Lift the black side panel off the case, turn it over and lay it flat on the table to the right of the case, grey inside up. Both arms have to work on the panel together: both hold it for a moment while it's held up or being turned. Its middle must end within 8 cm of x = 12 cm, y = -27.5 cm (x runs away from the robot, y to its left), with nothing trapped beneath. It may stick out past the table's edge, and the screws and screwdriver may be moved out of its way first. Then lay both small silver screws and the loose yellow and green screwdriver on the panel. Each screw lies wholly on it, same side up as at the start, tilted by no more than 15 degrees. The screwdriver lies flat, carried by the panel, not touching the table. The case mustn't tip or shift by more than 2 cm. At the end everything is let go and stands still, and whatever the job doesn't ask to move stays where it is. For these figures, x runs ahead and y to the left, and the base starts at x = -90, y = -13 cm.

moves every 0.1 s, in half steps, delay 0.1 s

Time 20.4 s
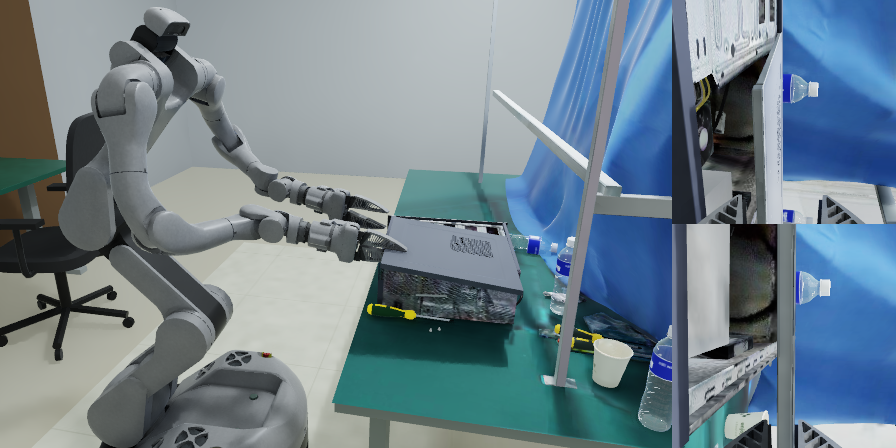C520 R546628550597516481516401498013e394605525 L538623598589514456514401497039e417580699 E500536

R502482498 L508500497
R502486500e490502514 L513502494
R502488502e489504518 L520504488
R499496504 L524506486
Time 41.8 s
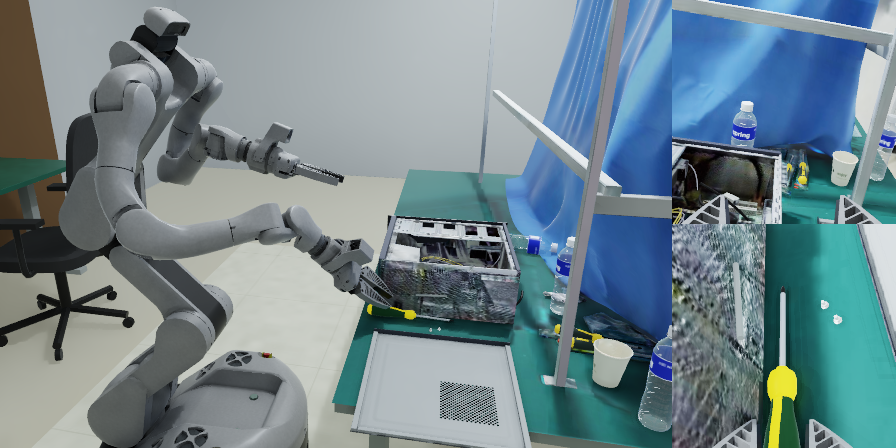C520 R538662546570569518480543412025e398601509 L505587572594525476480485403058e383602655 E500536

R531506503
R535504500498502500500
R535502500
R531506501
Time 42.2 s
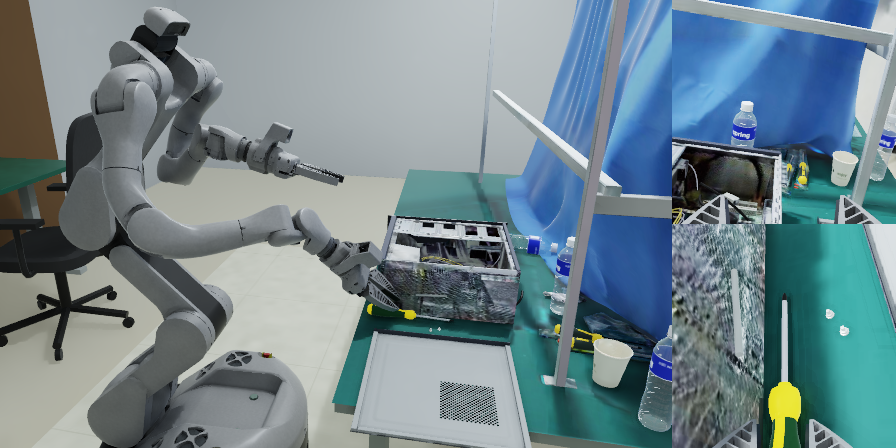C520 R544664546570570517479543412025e403600511 L505587572594525476480485403058e383602655 E500536

R527512504
R522518508
R520518509
R515518507
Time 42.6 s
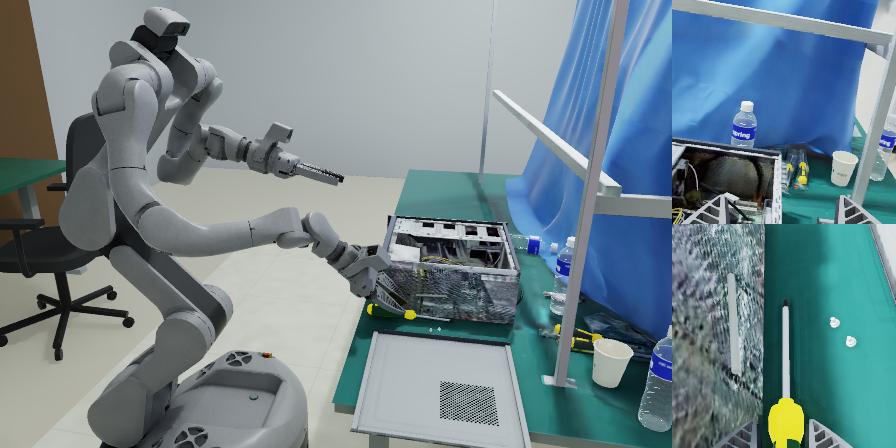C520 R547668548569570517479542412025e407600514 L505587572594525476480485403058e383602655 E500536

R513514506
R509512507
R507510507
R507508505
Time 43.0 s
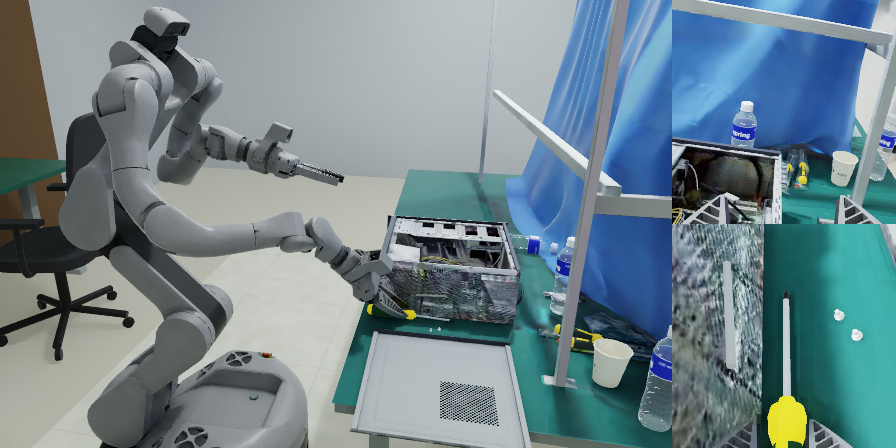C520 R549671549569570517479542412025e409600515 L505587572594525476480485403058e383602655 E500536

R505504503
R504502501
R502500502500502498485
R502500502500500498485
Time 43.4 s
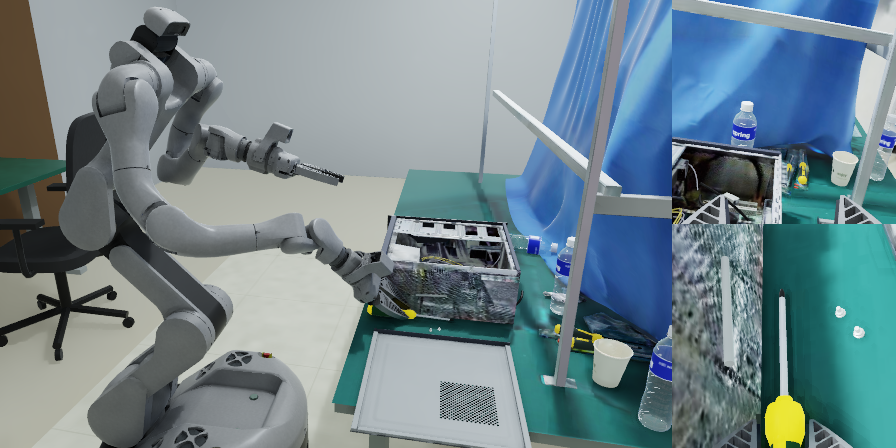C520 R549671549570570517479542412023e409600516 L505587572594525476480485403058e383602655 E500536

R500500502500500498489
R500500500498500500490
R500502500500500500490
R499490494
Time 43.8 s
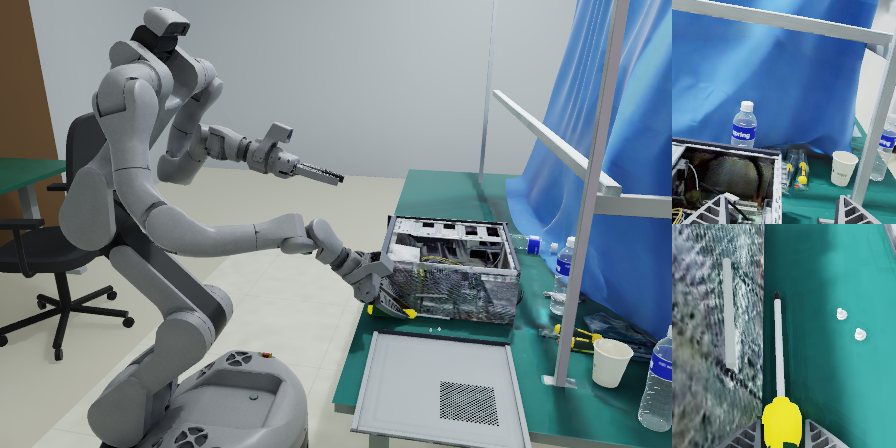C520 R549671549570570517479542412020e409600516 L505587572594525476480485403058e383602655 E500536

R496478490
R495474485
R495476481
R495476481
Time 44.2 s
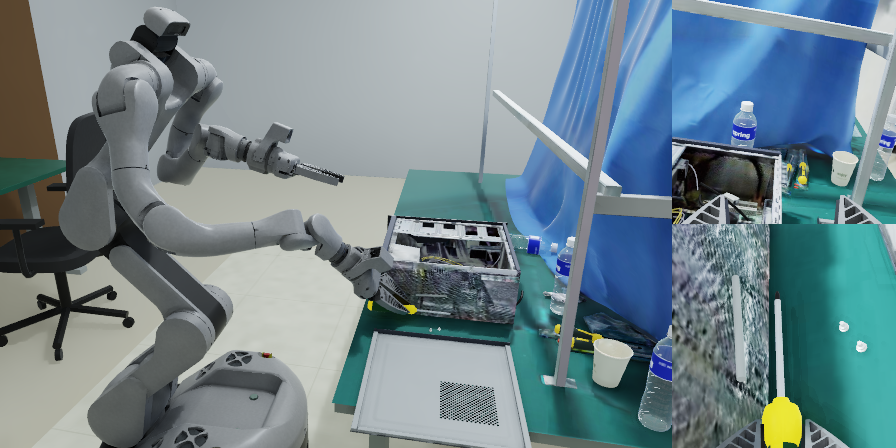C520 R549666548570569517480543412020e408600514 L505587572594525476480485403058e383602655 E500536

R495476483
R495476483
R495476483
R498486486
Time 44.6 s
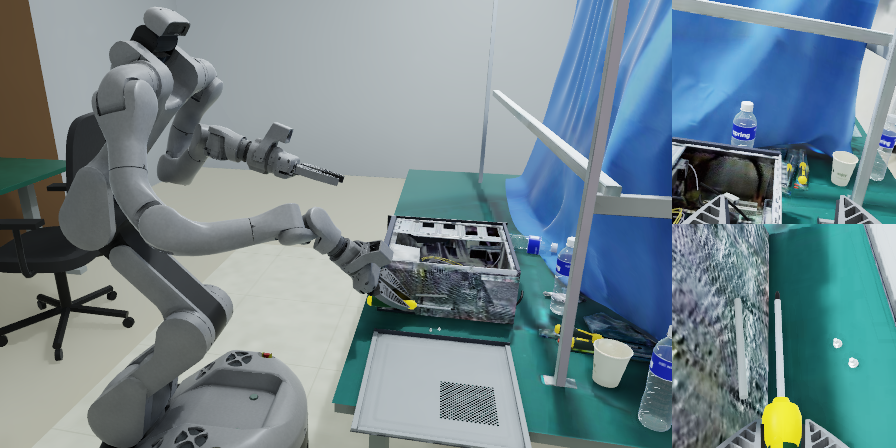C520 R548661545570569517480543412020e408599512 L505587572594525476480485403058e383602655 E500536

R499496492
R499500496
R499500496
R499500496
hold
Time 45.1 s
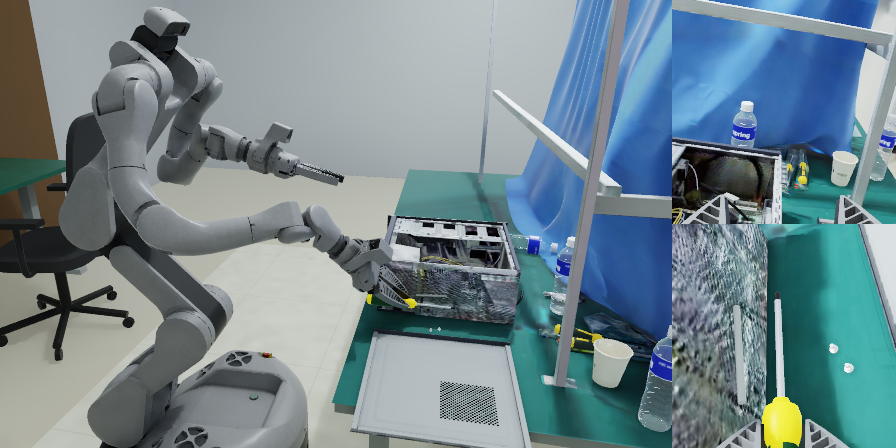C520 R548661544570569517480543412020e408599510 L505587572594525476480485403058e382602655 E500536

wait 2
R503510437498508502490e497496482
R507520302498520502490e490480441
R503512195498530500490e483466410
R494508292498520500490e488476439
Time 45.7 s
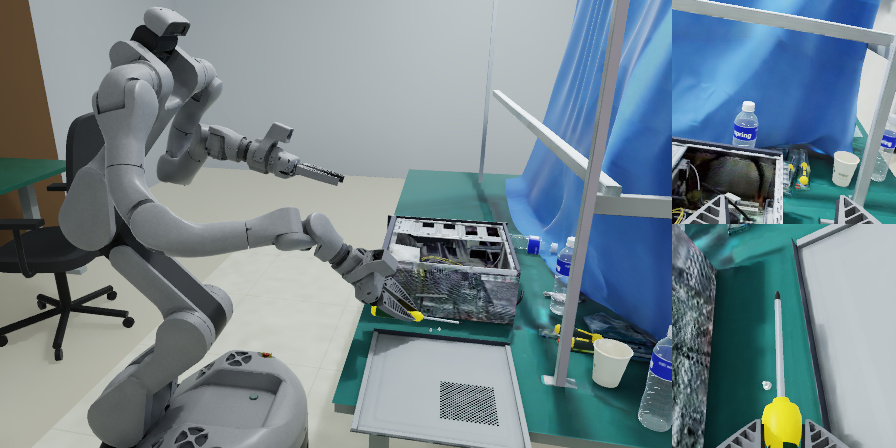C520 R551661512572569509469543415020e407597504 L505587572594525477480485403058e382602655 E500536

R489500372498512500490e491482461
R495500444e495490481
R498498466
hold
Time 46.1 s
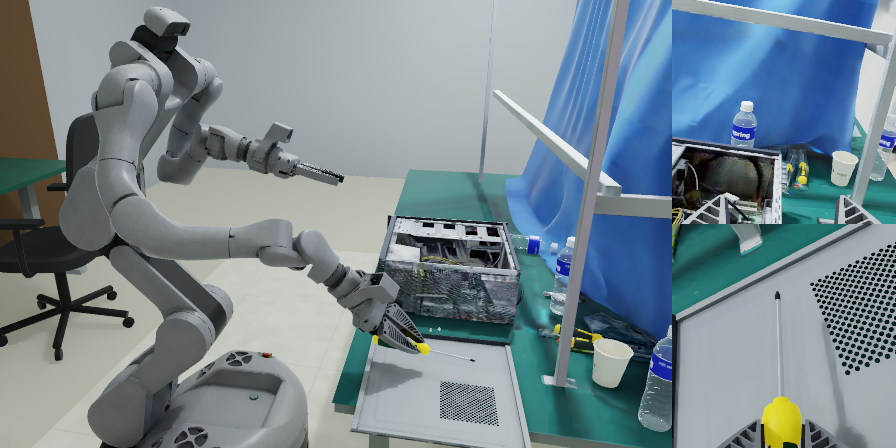C520 R548662494572569504464542417020e405593496 L505587572594525476479485403058e383602655 E500536

hold
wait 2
R502512502
R502524502
R502532498
